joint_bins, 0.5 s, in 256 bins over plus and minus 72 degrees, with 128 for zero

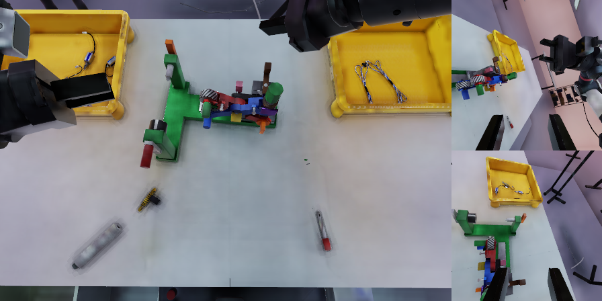R joints -71 -73 45 -118 -81 43 -113, 423 -57 340, 38 67 -64, 92 -22 32, 41. L joints 3 71 3 -123 143 37 112, 309 158 323, 37 -90 -22, -31 -34 89, 45. Camera 143 3 602, 29 0 -96, 1 -100 0

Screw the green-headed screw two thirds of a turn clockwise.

120 137 135 136 128 147 125 230 128 128 128 128 128 128 128 255
